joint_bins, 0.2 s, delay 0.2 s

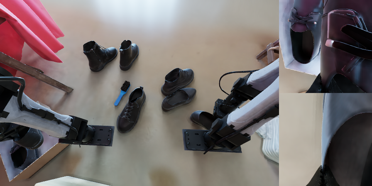R joints -35 111 30 -20 2 75, 129 -349 61, -18 7 -98, -92 33 20, 4. L joints 87 91 50 -39 -12 40, -21 538 196, -20 17 -97, 71 -65 -26, 6. Camera -73 9 705, 46 6 -89, 5 -100 -4

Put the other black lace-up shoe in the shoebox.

128 128 128 128 128 128 0 128 128 128 128 129 128 0
